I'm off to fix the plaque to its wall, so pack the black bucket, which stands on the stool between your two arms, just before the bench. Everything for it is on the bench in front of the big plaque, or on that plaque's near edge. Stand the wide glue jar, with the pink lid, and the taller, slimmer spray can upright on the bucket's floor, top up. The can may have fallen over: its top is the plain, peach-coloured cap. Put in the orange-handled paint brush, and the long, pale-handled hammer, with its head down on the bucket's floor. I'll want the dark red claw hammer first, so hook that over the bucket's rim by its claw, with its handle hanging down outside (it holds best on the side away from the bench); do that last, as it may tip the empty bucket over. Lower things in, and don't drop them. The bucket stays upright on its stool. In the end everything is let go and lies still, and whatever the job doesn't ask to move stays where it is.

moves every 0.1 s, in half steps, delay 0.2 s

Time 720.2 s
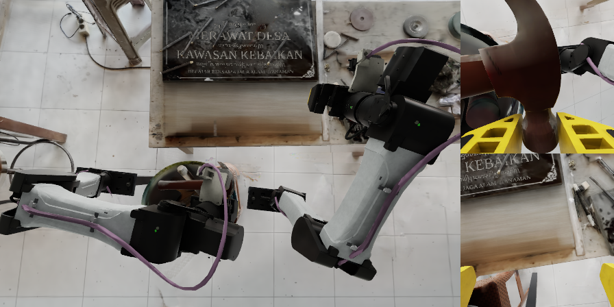C583 R568626299504588548599502489093 L503640226551585513586451486025

L518398361478494429490
L522406356477492425490
L527410351473490422490
L522434351472486421490
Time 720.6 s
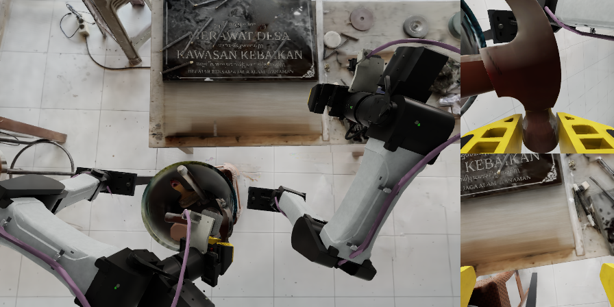C583 R568626299504588548599502489093 L502633205569572508573433486025

L520454352472482421490
L510496369477478425490
L503528383481472430490
L487566415484468439490
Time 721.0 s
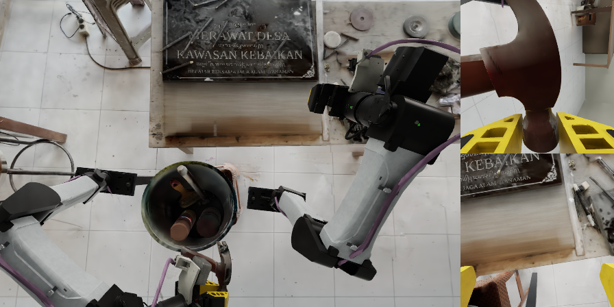C583 R568626299504588548599502489093 L501633181587549504549413491025

L475582437487468445490
L461584473489468451490
L452578493490468454490
L453560512491470461490
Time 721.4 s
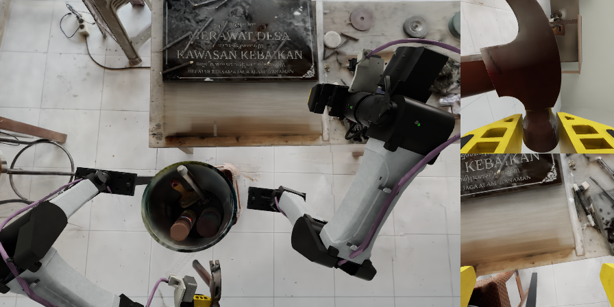C583 R568626299504588548599502489093 L495654168594531514532406491025

L456548520490472465490
L465534525489478472490
L472528526491482478490
L481512518491488484490
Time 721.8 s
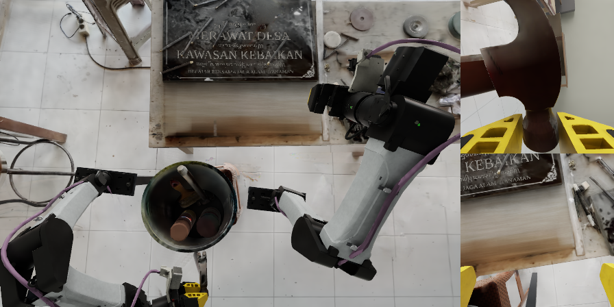C583 R568626299504588548599502489093 L488668171595517525520402492025

L490500506493492488490
L493494499494494490490
L494496496495496493490
L492500497
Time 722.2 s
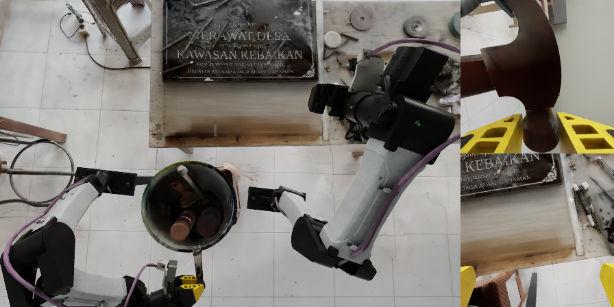C583 R568626299504588548599502489093 L487669173595514528516401495025

L494502496
L496502495
hold
hold
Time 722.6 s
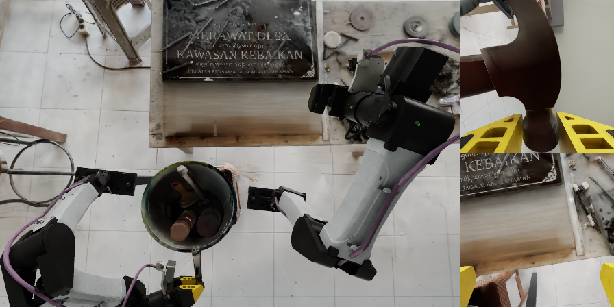C583 R568626299504588548599502489093 L486669173595513529514401496025

hold
hold
L501512502
L500526504
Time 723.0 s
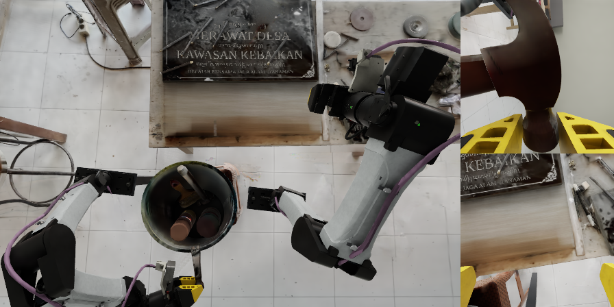C583 R568626299504588548599502489093 L486669173595512529514401496025

L499540507
L496550512
L498550512
L499544509
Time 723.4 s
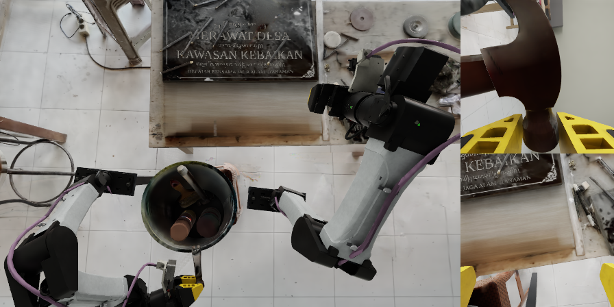C583 R568626299504588548599502489093 L486673173595512529514401497025

L500536506
L500530506
L500520506
L500514506
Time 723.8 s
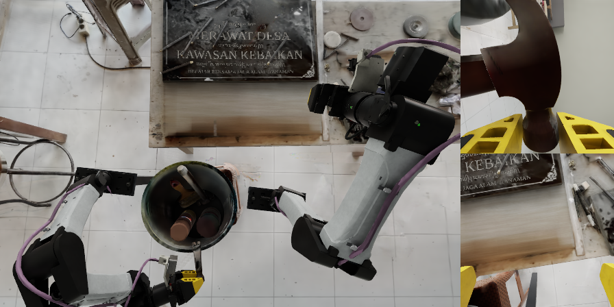C583 R568626299504588548599502489093 L485679174595512529513401497025

L500508506
L500508506
L500508506
L499510509
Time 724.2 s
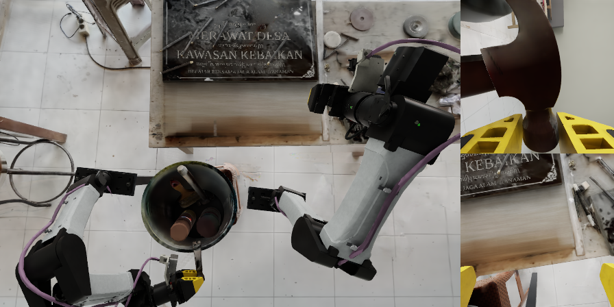C583 R568626299504588548599502489093 L485680174595512529513401498025

L500508506
L499506503
hold
hold
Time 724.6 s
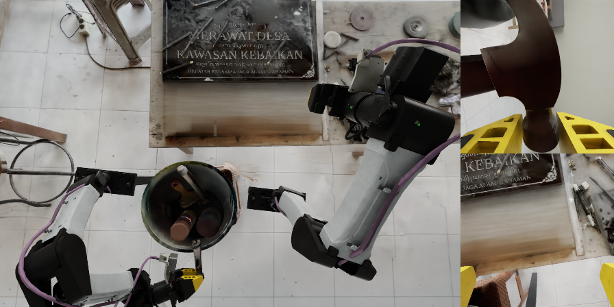C583 R568626299504588548599502489093 L485681174595512529513401497025

hold
L502508499
L502514499
L499520498
L499520498
L499514498
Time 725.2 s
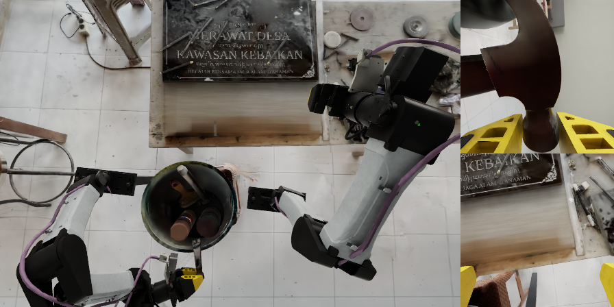C583 R568626299504588548599502489093 L485682175595512529514401495025

L501512497
L501512497496504500532
L501512497496504501532
L501512497496504501526
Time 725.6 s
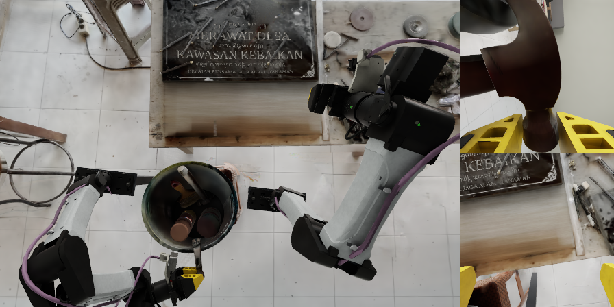C583 R568626299504588548599502489093 L485682175595511530513401496042

L499516498
L499516498
L499516498
L501514497
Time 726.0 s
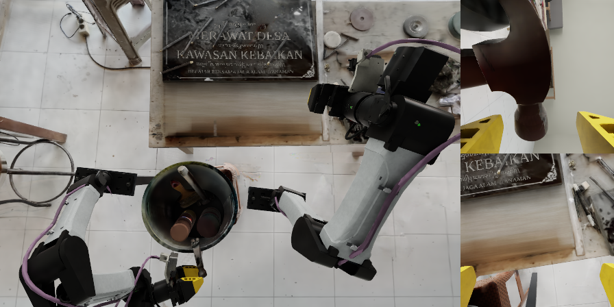C583 R568626299504588548599502489093 L485682175595511530512401497056

L503510481
L504504466501506502500
L508496445501508502500
L510486429500510500500
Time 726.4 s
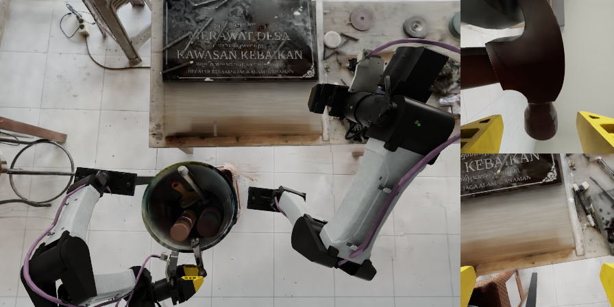C583 R568626299504588548599502489093 L485685174595512528514401496056

L510458418500516500500
L508436419503522501500
L507416432504524500500
L508398441504526500500
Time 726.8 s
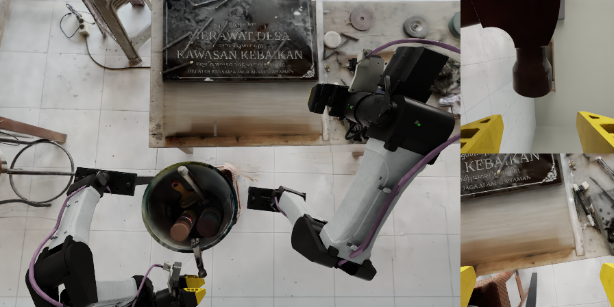C583 R568626299504588548599502489093 L487682163597512522513401497056

L504406457502518499500
L503418469497512497500
L500440478497508497500
L499458486
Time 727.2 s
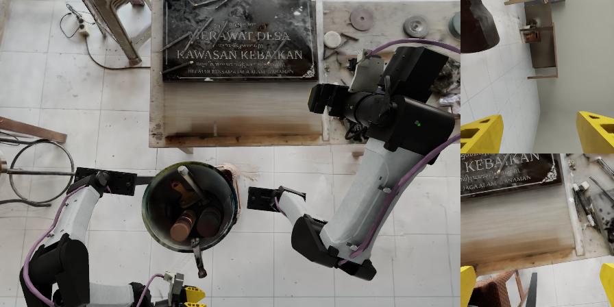C583 R568626299504588548599502489093 L488674157598513514514401493056

L497460488
L498458490
L499458492496502495500
L501466493494500496500
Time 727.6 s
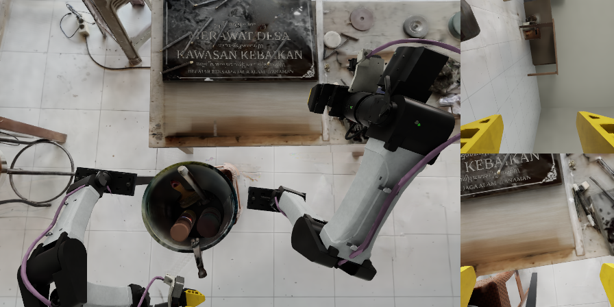C583 R568626299504588548599502489093 L488673156598514512515401491056

L502480495
L501494497
hold
L499504503
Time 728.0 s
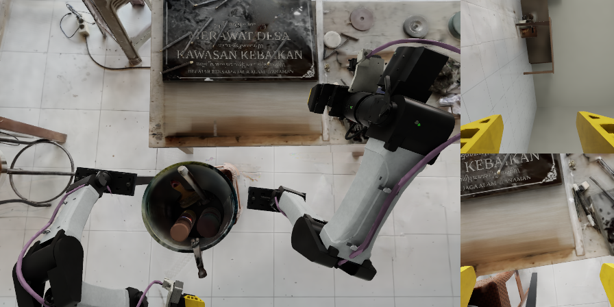C583 R568626299504588548599502489093 L488669155599512511513401494056

L499504503
L499504503
L499504503
L499504503
L499504503
L499502503
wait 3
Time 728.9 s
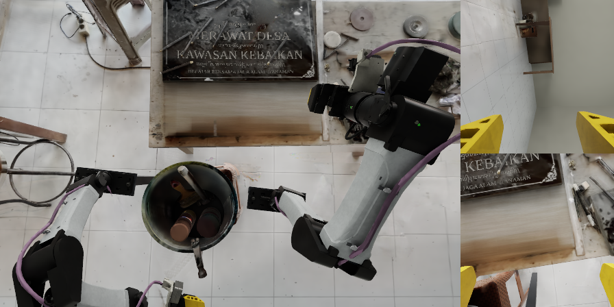C583 R568626299504588548599502489093 L488669155599512511513401494056

hold
hold
hold
hold
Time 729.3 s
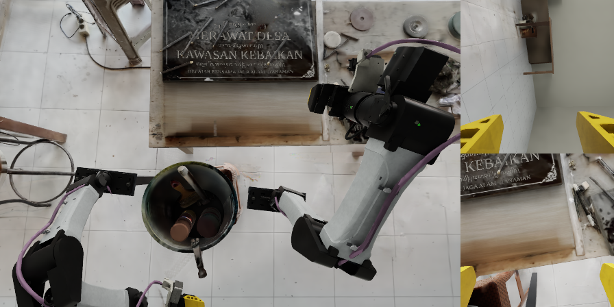C583 R568626299504588548599502489093 L488669155599512512513401494056

hold
hold
hold
hold
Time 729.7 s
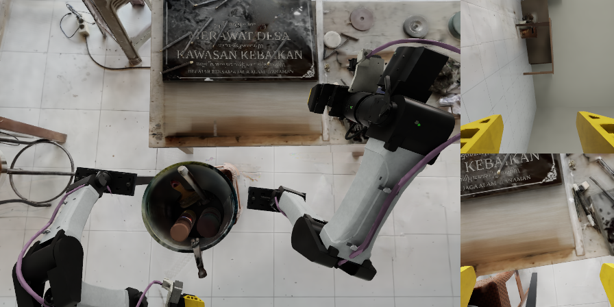C583 R568626299504588548599502489093 L488669156599512512513401494056

hold
hold
hold
hold
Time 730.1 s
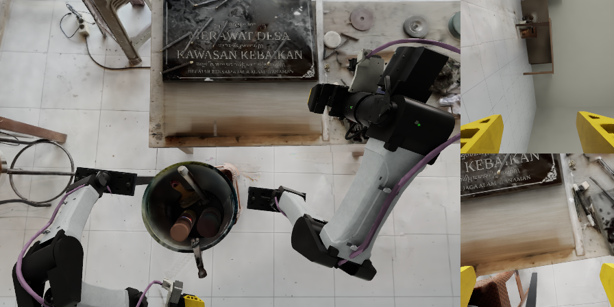C583 R568626299504588548599502489093 L488669156599512512513401494056

done
